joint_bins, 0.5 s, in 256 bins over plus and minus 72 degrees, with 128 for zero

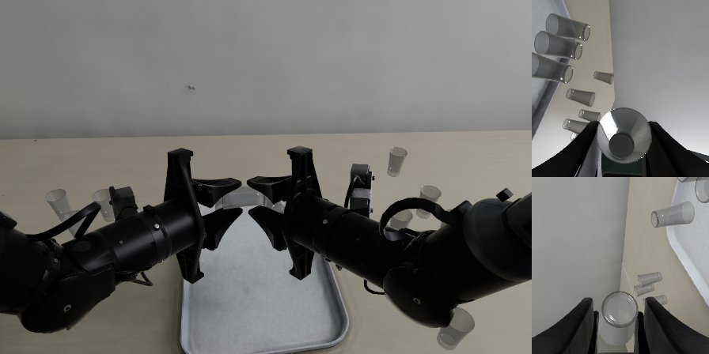R joints 35 111 -36 -9 -56 105, 354 -9 149, 70 68 -21, -27 -2 -96, 36. L joints -36 105 -33 6 -55 -103, 352 31 150, 74 -63 -22, 28 -1 96, 32. Camera 6 -21 462, 78 1 -63, 0 -100 -2

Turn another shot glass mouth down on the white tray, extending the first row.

128 129 127 128 129 128 79 128 128 128 128 128 128 73
